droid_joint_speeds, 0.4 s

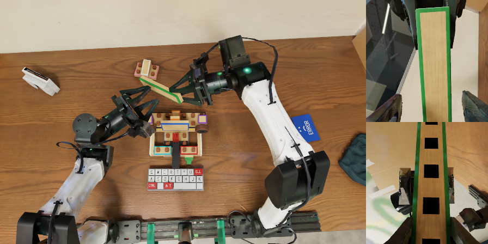R joints 15 106 100 -52 -73 49, 356 9 320, -10 96 -25, -26 -27 -93, 31. L joints -8 79 38 52 49 63, 360 79 304, 55 -83 10, -24 -27 -93, 55. Camera 48 -5 911, 35 0 -94, -4 -100 -1

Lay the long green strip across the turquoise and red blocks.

[0.00, 0.00, 0.00, 0.00, 0.00, 0.00, 1.00, -0.10, 0.13, 0.11, 0.02, -0.09, -0.01, 0.40]
